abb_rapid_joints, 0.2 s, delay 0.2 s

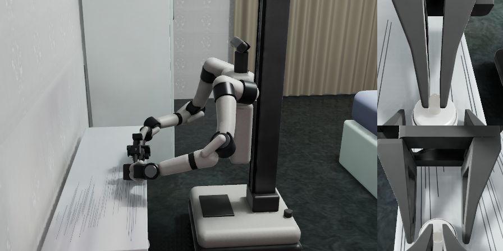R joints -16 19 -39 -101 3 22 -50, 492 136 32, 4 89 -45, 100 -5 0, 6. L joints -15 49 -22 -87 22 -13 -78, 493 155 12, -4 -89 -45, -100 5 0, 41. Torso joints 243. Base. Camera 410 1812 826, -8 -94 -34, -100 8 0
T_ROB_R: MoveAbsJ [-16.0,18.9,-38.9,-101.0,3.4,21.8,-50.3], vmax, fine, tool0;
T_ROB_R: g_MoveTo 6.2;
T_ROB_L: MoveAbsJ [-15.1,49.1,-22.1,-87.0,22.5,-13.2,-77.6], vmax, fine, tool0;
T_ROB_L: g_MoveTo 40.8;
Set_torso [242.9];
Set_base [0.0,0.0,0.0];

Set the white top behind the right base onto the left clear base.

T_ROB_R: MoveAbsJ [-22.7,17.0,-44.0,-101.5,0.1,34.9,-49.2], vmax, fine, tool0;
T_ROB_R: g_MoveTo 2.8;
T_ROB_L: g_MoveTo 41.5;
